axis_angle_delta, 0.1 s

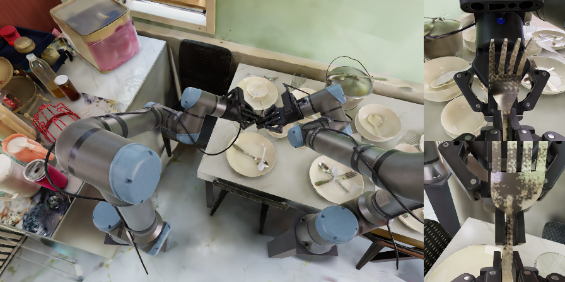R 386 -145 206, -8 82 -57, 100 10 0, 14. L 385 -135 251, 8 -88 -47, -100 -9 0, 10. Camera -177 30 1049, 49 2 -87, 5 -100 0

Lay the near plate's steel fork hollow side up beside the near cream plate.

right position: 0.0 0.0 0.0; gripper: 0.0
left position: 0.0 0.0 0.0; rotation: -0.75 -0.65 0.13 0.1; gripper: 0.0
